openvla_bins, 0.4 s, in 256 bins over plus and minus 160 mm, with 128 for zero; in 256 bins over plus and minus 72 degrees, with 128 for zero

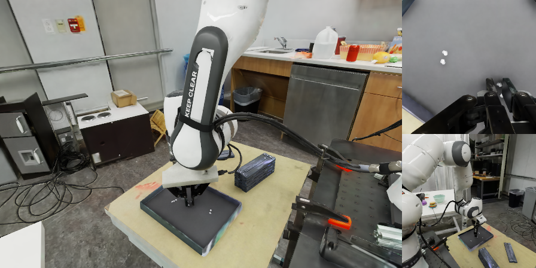R -36 208 646, 4 88 46, -99 8 -7, 15. Camera 398, -4 -88 -47

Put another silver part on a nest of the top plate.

128 129 129 128 128 128 45
